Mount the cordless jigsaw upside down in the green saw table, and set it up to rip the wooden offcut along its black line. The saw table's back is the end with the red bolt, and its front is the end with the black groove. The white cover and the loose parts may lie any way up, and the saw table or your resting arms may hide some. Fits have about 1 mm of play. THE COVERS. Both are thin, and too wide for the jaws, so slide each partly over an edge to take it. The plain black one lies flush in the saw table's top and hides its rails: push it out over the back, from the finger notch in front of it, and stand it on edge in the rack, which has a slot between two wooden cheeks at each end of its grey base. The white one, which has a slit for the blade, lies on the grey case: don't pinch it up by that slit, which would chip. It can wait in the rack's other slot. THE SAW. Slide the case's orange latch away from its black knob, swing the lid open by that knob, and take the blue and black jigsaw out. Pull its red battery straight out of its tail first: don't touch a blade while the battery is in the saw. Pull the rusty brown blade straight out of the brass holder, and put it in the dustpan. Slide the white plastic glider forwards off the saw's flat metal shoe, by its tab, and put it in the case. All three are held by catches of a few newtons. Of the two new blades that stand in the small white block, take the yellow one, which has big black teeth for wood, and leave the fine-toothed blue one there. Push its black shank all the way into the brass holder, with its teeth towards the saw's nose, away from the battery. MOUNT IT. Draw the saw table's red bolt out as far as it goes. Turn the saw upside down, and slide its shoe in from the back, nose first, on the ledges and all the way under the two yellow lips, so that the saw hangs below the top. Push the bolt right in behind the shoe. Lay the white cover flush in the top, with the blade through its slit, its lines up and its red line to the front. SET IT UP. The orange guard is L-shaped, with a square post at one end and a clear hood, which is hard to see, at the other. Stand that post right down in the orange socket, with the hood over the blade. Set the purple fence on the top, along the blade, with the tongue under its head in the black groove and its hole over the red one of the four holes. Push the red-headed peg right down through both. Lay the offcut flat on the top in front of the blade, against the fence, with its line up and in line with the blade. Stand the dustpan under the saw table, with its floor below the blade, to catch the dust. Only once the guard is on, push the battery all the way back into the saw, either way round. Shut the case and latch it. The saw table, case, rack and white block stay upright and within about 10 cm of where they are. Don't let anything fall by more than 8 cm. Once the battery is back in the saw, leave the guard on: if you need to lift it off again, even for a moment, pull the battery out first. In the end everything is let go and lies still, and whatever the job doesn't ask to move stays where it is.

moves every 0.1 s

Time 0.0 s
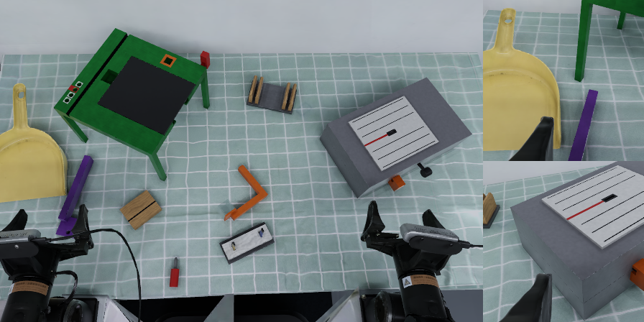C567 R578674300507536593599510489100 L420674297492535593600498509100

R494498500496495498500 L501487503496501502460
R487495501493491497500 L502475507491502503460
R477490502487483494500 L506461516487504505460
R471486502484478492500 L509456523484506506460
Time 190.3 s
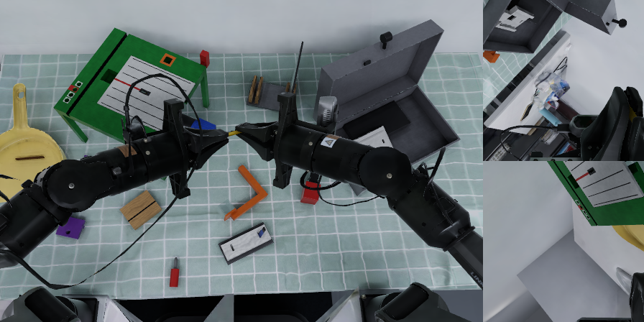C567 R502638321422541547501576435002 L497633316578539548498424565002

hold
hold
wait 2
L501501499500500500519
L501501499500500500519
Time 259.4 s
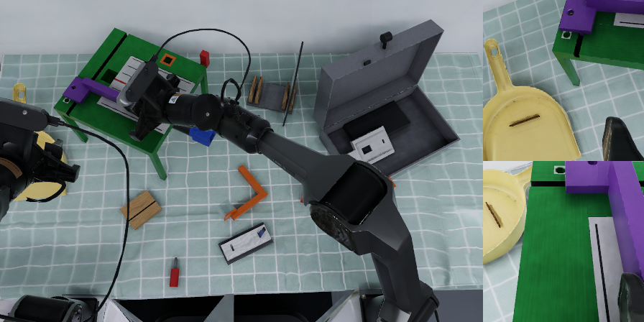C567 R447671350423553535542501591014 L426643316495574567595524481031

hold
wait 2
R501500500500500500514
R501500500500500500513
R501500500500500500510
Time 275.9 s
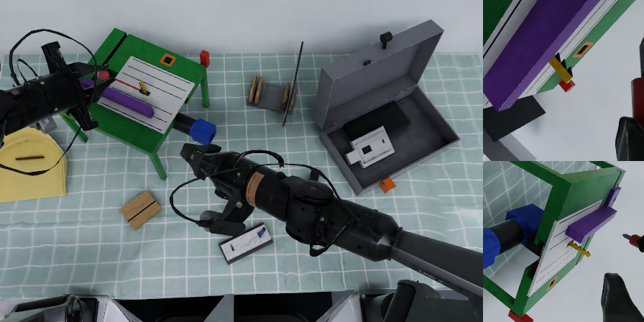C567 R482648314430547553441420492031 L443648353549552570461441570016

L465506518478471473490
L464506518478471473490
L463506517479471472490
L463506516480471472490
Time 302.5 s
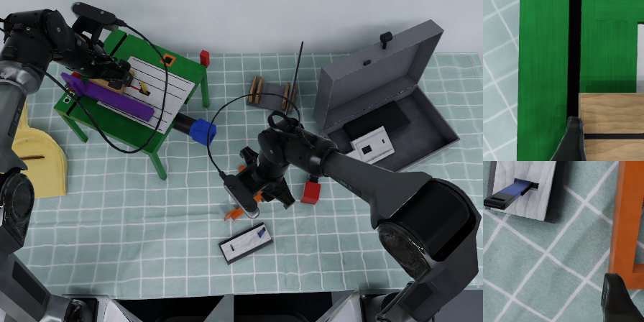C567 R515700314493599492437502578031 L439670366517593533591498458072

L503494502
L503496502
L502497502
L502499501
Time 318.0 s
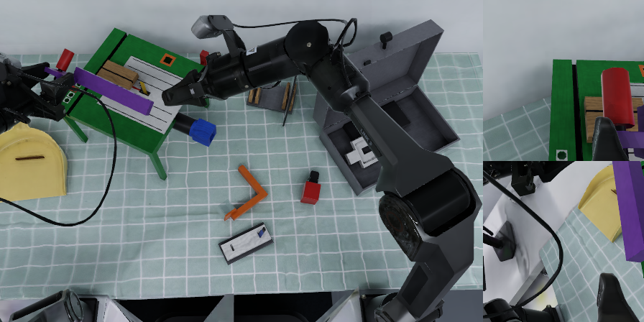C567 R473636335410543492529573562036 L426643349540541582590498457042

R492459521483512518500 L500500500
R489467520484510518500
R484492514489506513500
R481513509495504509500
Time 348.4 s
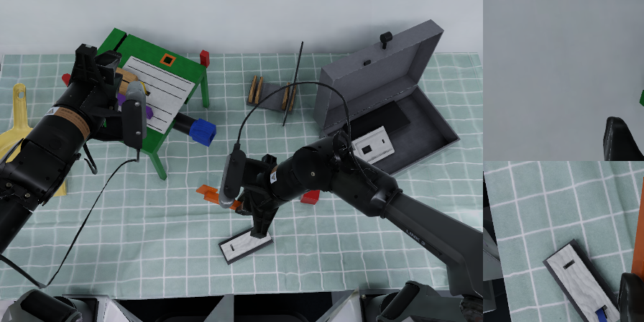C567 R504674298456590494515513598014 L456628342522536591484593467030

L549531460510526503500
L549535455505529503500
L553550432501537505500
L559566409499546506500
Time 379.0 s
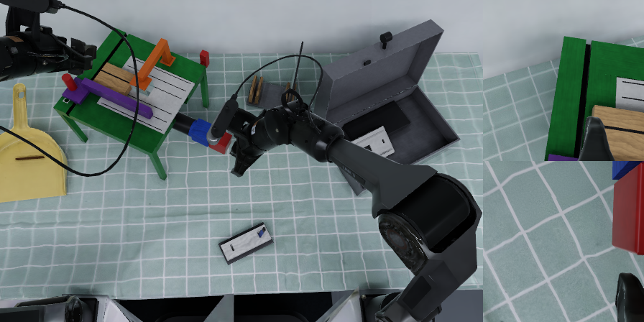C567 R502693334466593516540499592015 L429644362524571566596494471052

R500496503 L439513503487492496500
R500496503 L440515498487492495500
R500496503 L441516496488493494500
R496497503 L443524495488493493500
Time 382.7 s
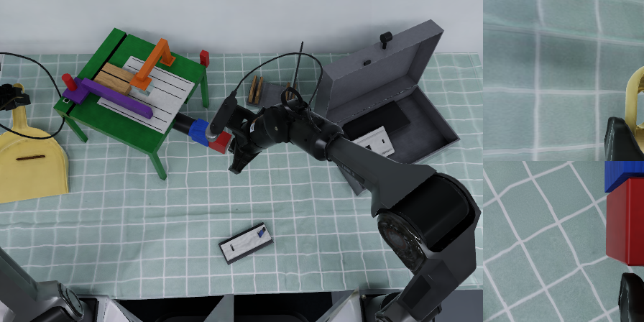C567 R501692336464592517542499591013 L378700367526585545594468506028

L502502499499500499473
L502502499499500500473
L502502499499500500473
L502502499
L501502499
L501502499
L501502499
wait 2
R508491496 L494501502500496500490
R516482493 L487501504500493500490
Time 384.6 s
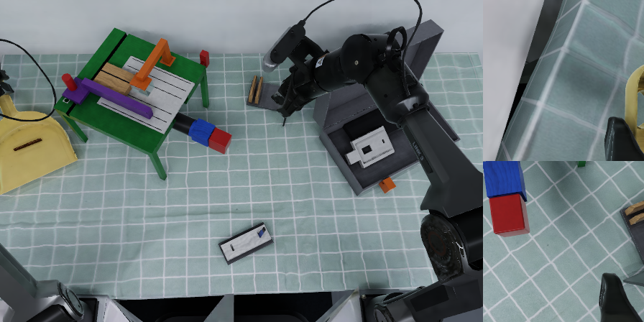C567 R524657352459587528558501581033 L365702374510586550583466543028

R556461537505516509500 L460492511502478503490
R559465538506517510500 L465491514503478503490
R562470535508517510500 L477490520503478503490
R564472533508517509500 L486489526503478503490
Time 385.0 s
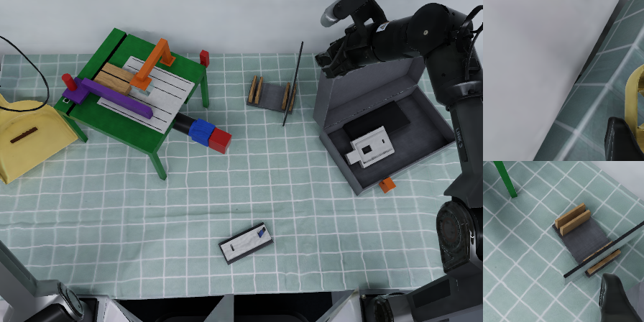C567 R544646365457579544573502568033 L356703378497587549571468562028

R567484532509515508500 L495488531503479503490
R570493533511515508500 L500488532504478502490
R569512530511513506500 L503488529504478502490
R565528526510512505500 L505488526504478502490
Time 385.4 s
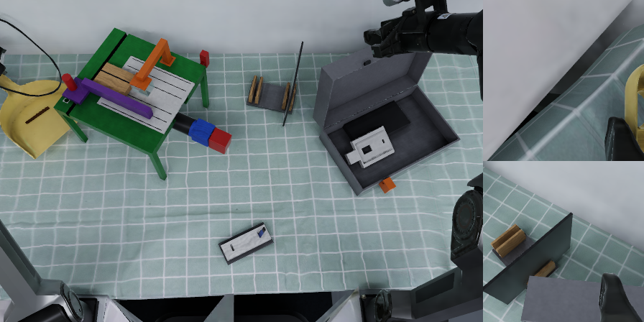C567 R566643375460570560584501555033 L359703387484587547556469577028

R553533518507510503500 L507488524504479501490
R543530512505509502500 L510488521503480501490
R526518507503505501500 L509488516503483501490
R513509504501503501500 L508488512502485501490
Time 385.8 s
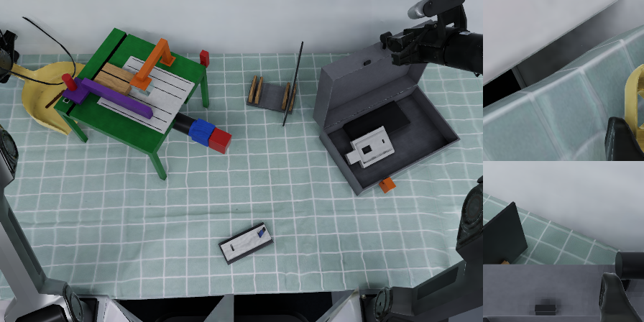C567 R578651378464565567588499548033 L364704393474587543539469587028

R505504502 L501488508502490501490
R502504501 L496488504502494502490
R502504501 L493488502502498502490
R502504501 L492487501502499502490
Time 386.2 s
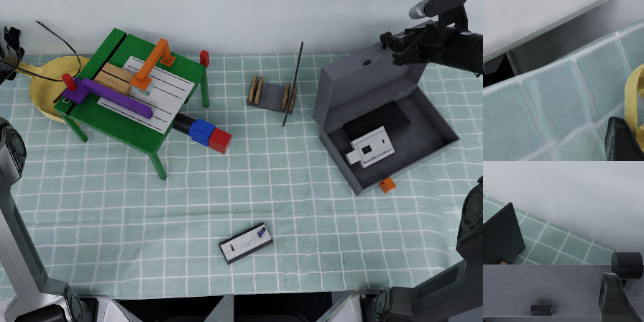C567 R579651378464565567588499547033 L366704394472587541534469589028

R502504501 L492488501502499502490
R502503501 L492488501502499502490
R501502500 L493488502502500502490
L495490502
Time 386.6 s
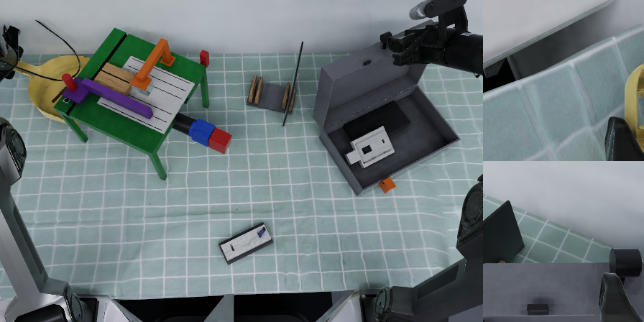C567 R579652379464565567588500547033 L365702395471586541534469589028

L497492501
L498495500
L498495500
L498496500
L498496500
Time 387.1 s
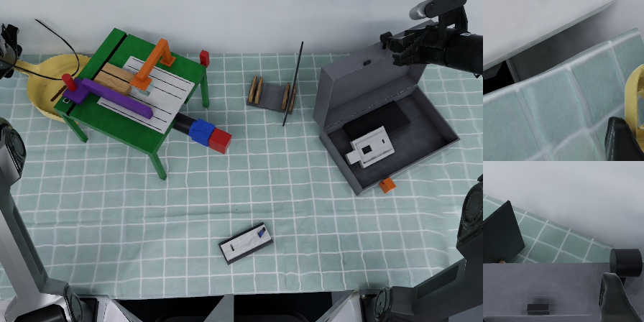C567 R579652379464565567588500547034 L365702395471586542534469589028

L499497500
hold
hold
hold
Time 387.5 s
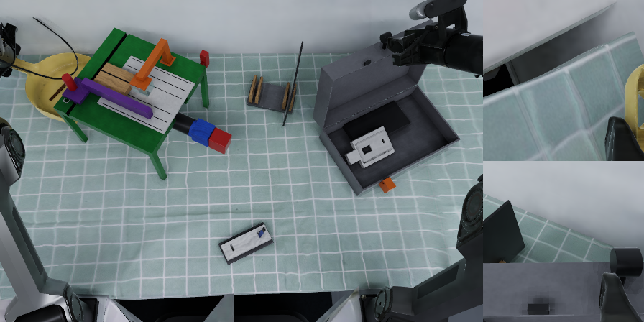C567 R579652379464565567588501547034 L364701395470586542534468588028

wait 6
L501499502502500501490
L501499502503500502490
L502499503504500503490
L503498504505500504490
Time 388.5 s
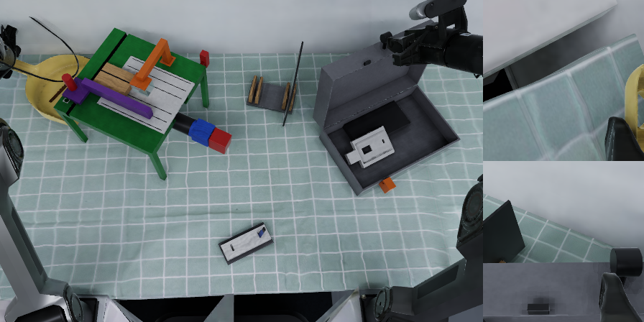C567 R579652379464565567588501547034 L364701394468584544535467588028

L503498504505500504490
L504498505506501505490
L506498506506501505490
L507498506506501505490
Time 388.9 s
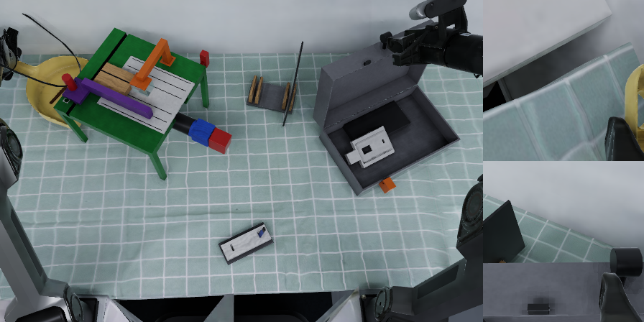C567 R579652379464565567588501547034 L363701395465580548537465586028

L507498506506501504490
L507499506505501504490
L507500505504501504490
L507501504504501503490
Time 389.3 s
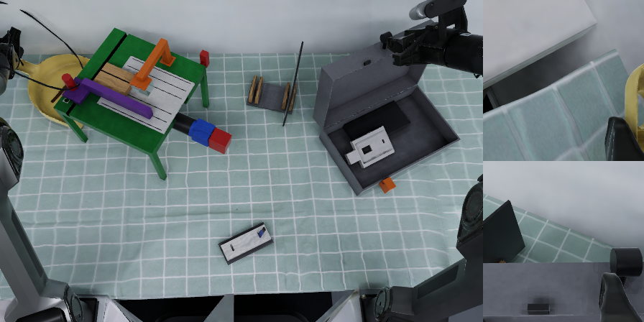C567 R579652379464565567588501547034 L364700396460575553540462583028

L506502503502501502490
L505503502
L505503502
L505504501
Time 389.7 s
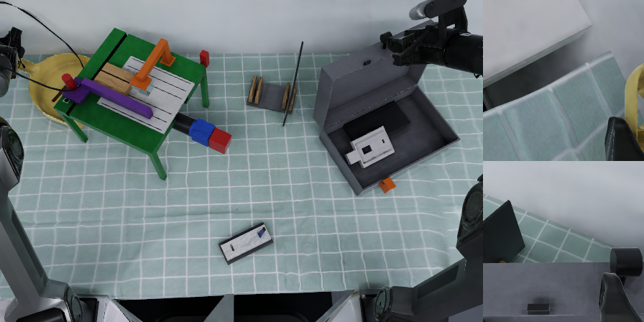C567 R579652379464565567588501547034 L364700397460573555540460583028

L505504501
L503504501
L502503500
L501503500
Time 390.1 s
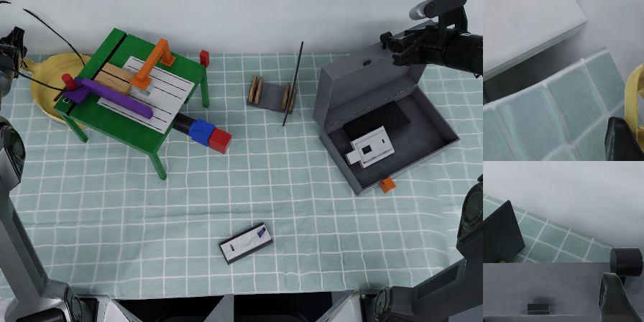C567 R579652379464565567588501547034 L365700397460573555540460582028

L500503499
L500503499
L500503499
L500503499
L500502499
L500502499
L500502499
L500502499
L499502499
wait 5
L500503500500501500508
L501504501
L502505502
L503506502499501500500
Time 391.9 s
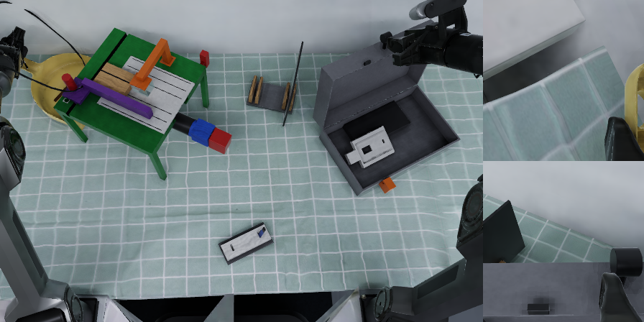C567 R579652379464565567588501547034 L365700397460573556541460582028

L502505501
L502505501
L507505500499502499500
L512505500499503499500
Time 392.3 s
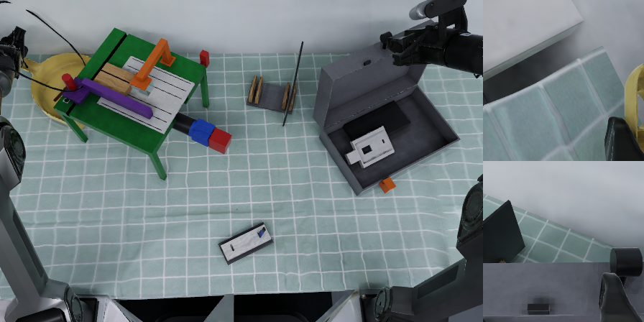C567 R579652379464565567588501547034 L366700398460573556542460581028

L516505499499503499500
L520506498498503498500
L524505497497504497508
L525505496497504496500
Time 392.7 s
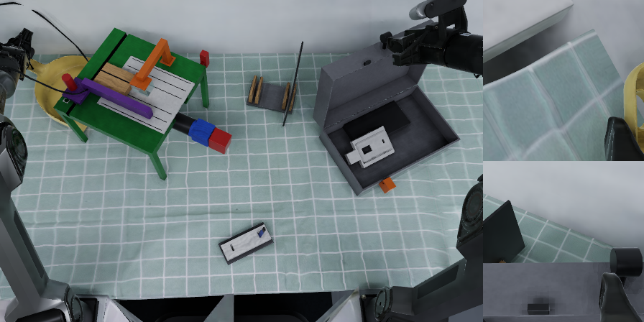C567 R579652379464565567588501547034 L370701398463573557546461580028

L526504494497504494500
L527502493497504493500
L528502492495504493500
L528502490494504492500
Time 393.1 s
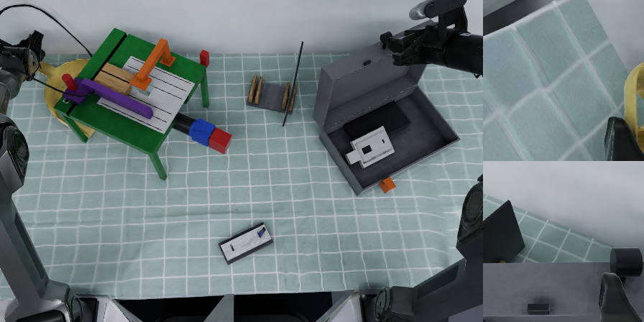C567 R579652379464565567588501547034 L377702397470577557549461578028

L527502488493504491500
L526501487493504490500
L525501486493504490500
L525500486493504489500
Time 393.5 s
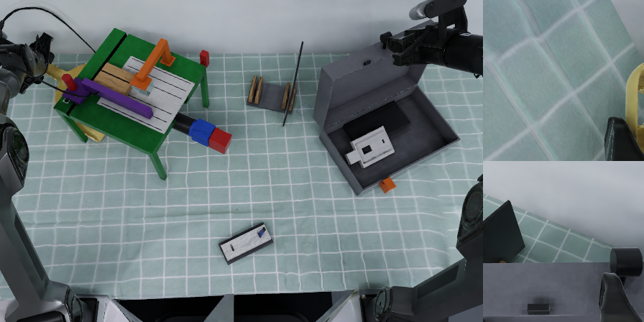C567 R579652379464565567588501547034 L385702394480582554549461578029

L522500486493504490500
L520500488494503491500
L514498491495501494500
L508497493497500496500
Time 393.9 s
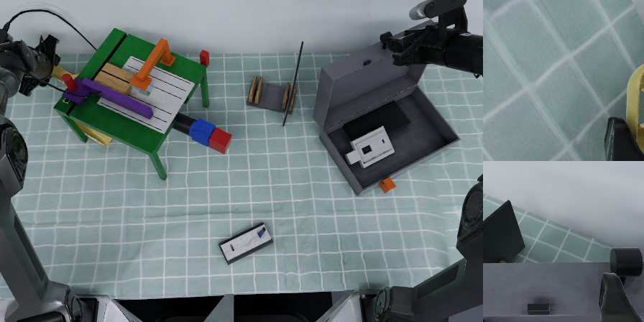C567 R579652379464565567588501547034 L389703392487585551549461578029

L506497495498500497500
L505497496498500497500
L504497496
L503497496
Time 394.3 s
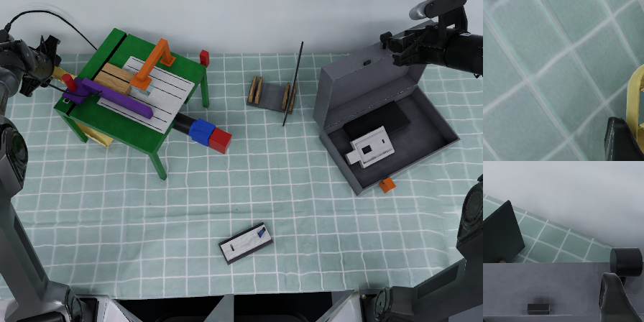C567 R579652379464565567588501547034 L390703391489586550549461578029

L502496498
L501496499
L500496500
L499497501
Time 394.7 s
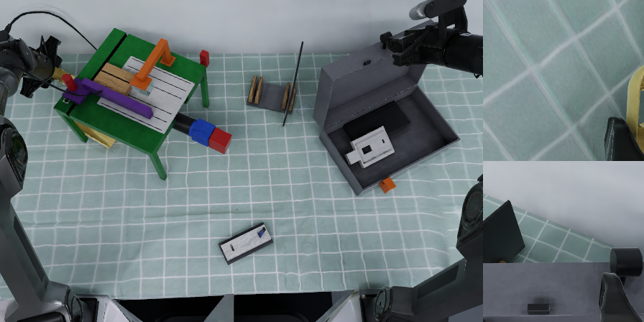C567 R579652379464565567588501547034 L391703390490587548548462579029

L499497502
L499498501
L499498501
L499498501
L499498501
L500499501
L500499501
L500499501
hold
hold
L499499501
L501499501
L502499501
L502499501
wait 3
L504499499
L507500498499500498500
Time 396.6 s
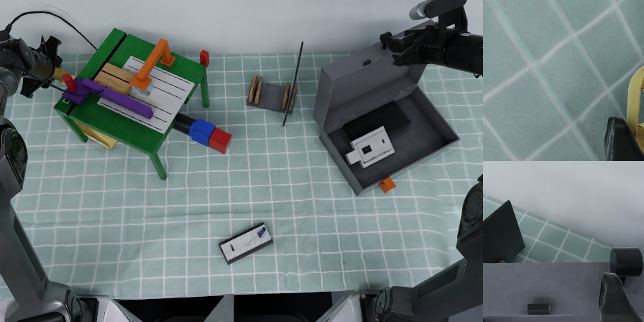C567 R579652379464565567588501547034 L392702390490587548548462579029

L510500497498501497500
L511501496498502495500
L513501495497502494500
L514502494496502494500
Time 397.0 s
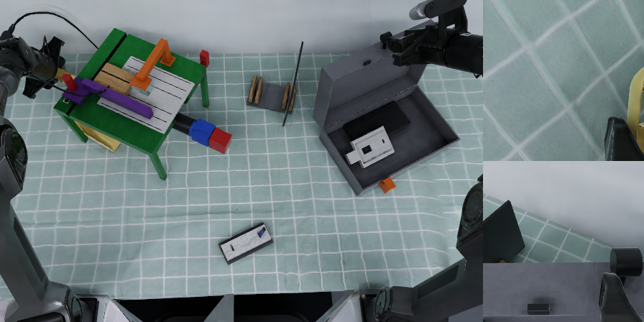C567 R579652379464565567588501547034 L394702388495589546549462579029

L514502494496501494500
L514501494497502494500
L514500495497502495500
L513499496498502495500
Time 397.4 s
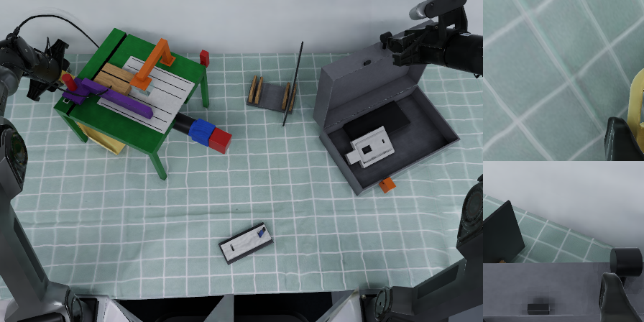C567 R579652379464565567588501547034 L398703386500590543549463579029

L509499497499500496500
L506499499
L504499500
L503500500
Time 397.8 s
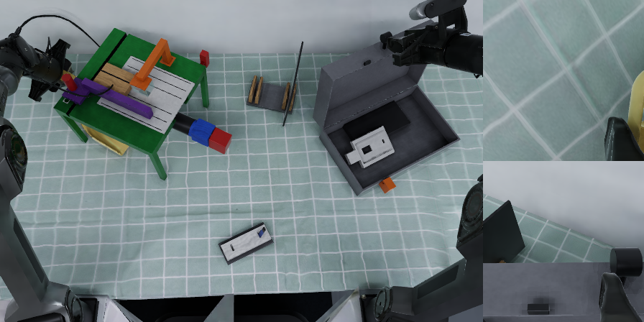C567 R579652379464565567588501547034 L399702386502591542549462579028

L503501500
L503501500
L502501500
L502501500
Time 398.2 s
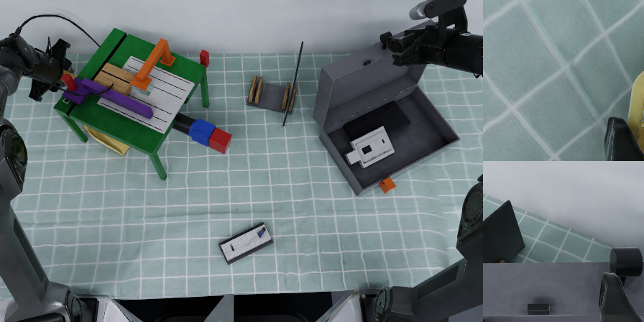C567 R579652379464565567588501547034 L399702386502590543548462579028

hold
hold
hold
L501501499499500500514
hold
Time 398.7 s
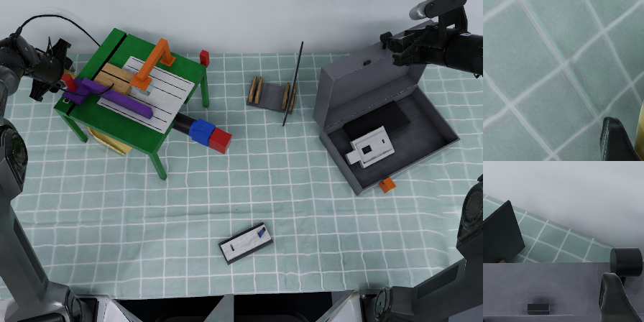C567 R579652379464565567588501547034 L400702386503591542548462579037

L500501499499500500496
L497500500500500501495
L497500501500500501495
L497500501
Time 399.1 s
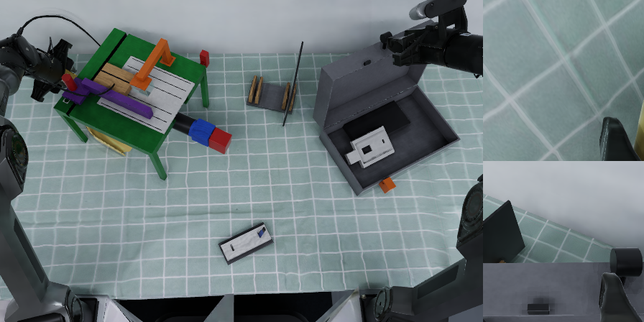C567 R579652379464565567588501547034 L401702386503591542548462579033

L497500501
L498501500
L498501500
L498501500
L498501500500500500504
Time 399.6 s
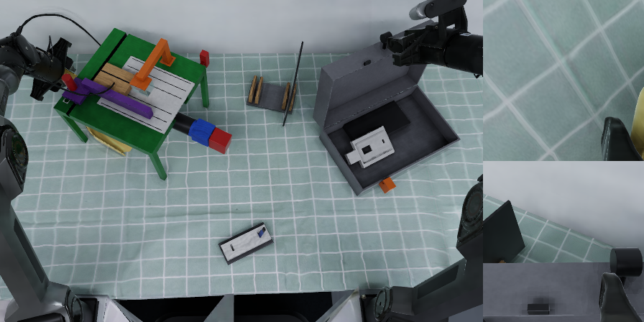C567 R579652379464565567588501547034 L400702386503591542548462579033

L499502499
hold
L500502499
hold
L501502499
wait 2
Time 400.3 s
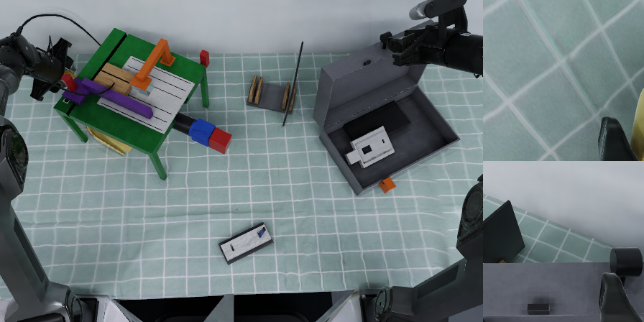C567 R579652379464565567588501547034 L400702386503591542548462579035

L496500501498500500509
L491499502497500499509
L488497504495500499505
L484495504494499498500
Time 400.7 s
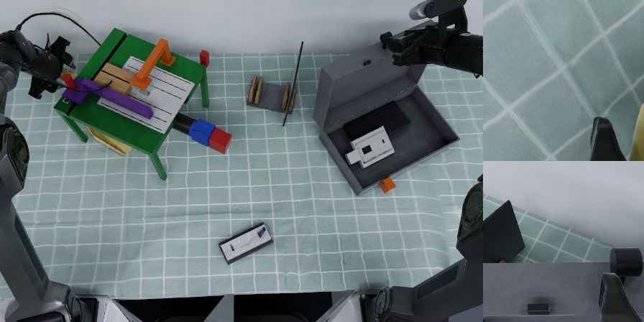C567 R579652379464565567588501547034 L399702387504592539548464580044

L484494503494499499500
L486495502495499499500
L490496500496499499500
L494498499
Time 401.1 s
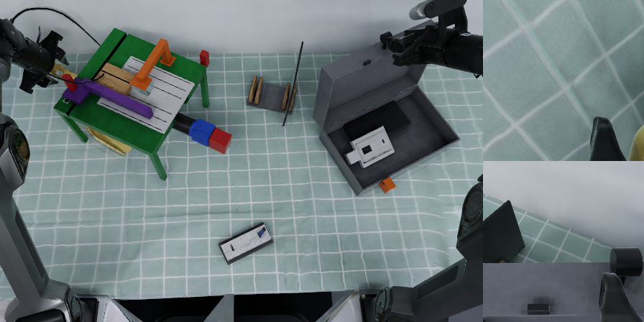C567 R579652379464565567588501547034 L396701388505594534548467582044

L496498499
L497498499
L497498500
L497498500
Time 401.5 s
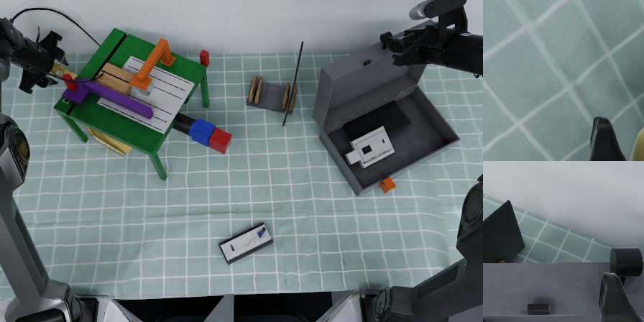C567 R579652379464565567588501547034 L395701388506594534547468582044

L497498500
L498499500
hold
hold
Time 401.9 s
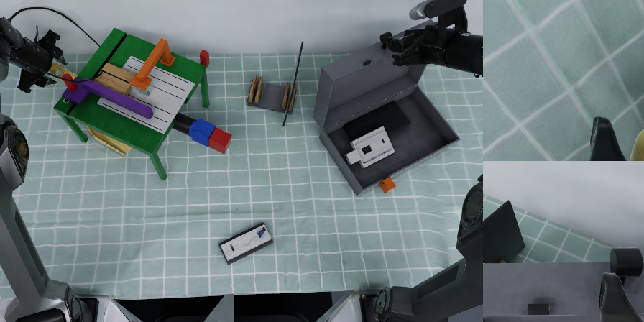C567 R579652379464565567588501547034 L395701388505594534547468582044

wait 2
L501499500
L503499499
L503499499
L503499500
L502499500
L503499500
L503499500501501500495
L503499500501501500495
L502498500501501500495
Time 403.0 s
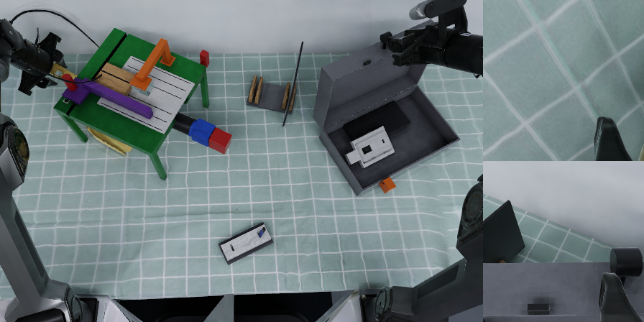C567 R579652379464565567588501547034 L395702387506594533546469583040

L501495502502500501495
L500495502502500501495
L500496502501500501495
L500498501500500500495
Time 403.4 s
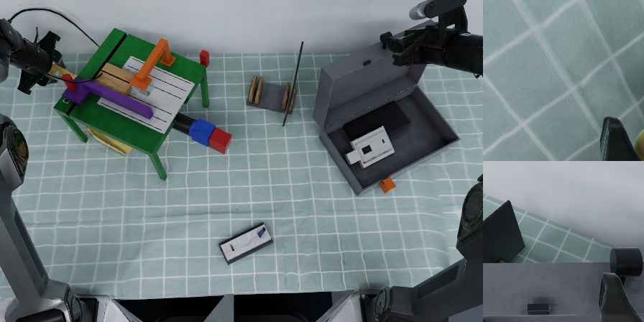C567 R579652379464565567588501547034 L395701388505594534546468583032

L500499500500500500495
L500499500500500500495
L500500500500500500495
L500500500500500500495
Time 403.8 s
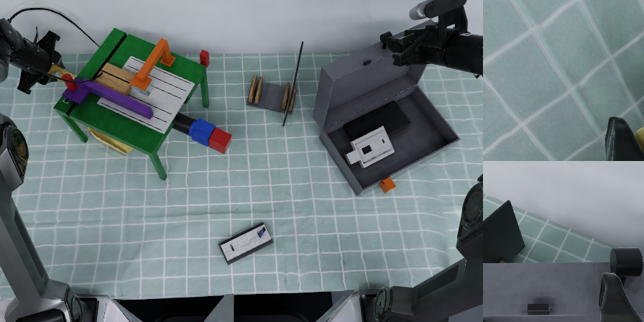C567 R579652379464565567588501547034 L395701388505594534546468583028

L500500500500500500495
L500500500500500500495
L505500498500500500508
L510500496
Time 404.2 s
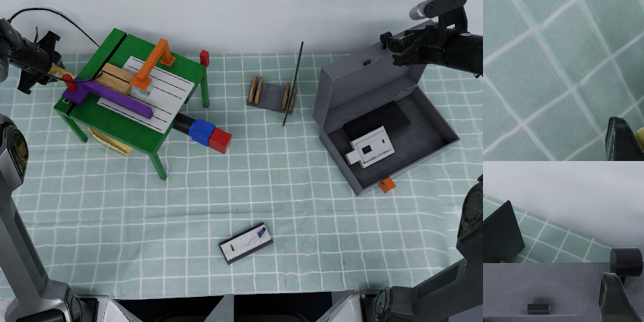C567 R579652379464565567588501547034 L395701387505594534546468583028

L514500494
L517501494
L517501494
L517500494
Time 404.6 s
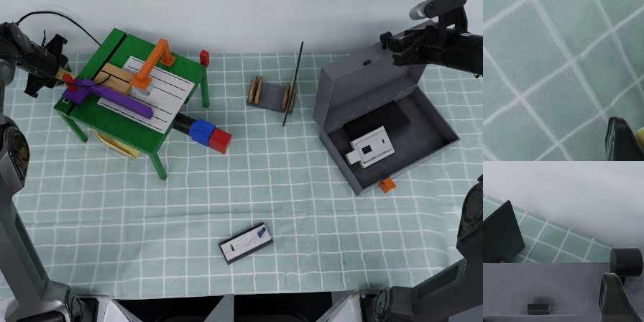C567 R579652379464565567588501547034 L399701385505594534547468583028

L516501494
L516501494
L516500494
L516500494
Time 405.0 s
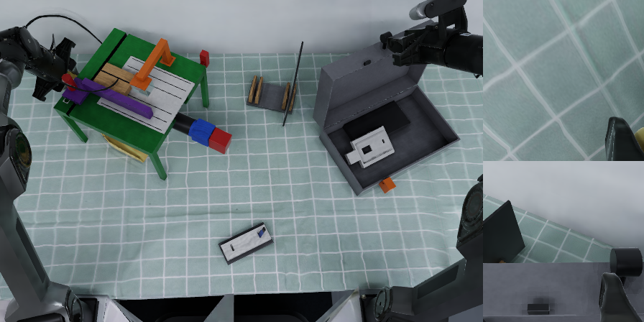C567 R579652379464565567588501547034 L404701383505594534547468583028

L517500494
L517500494
L512500497
L506500499
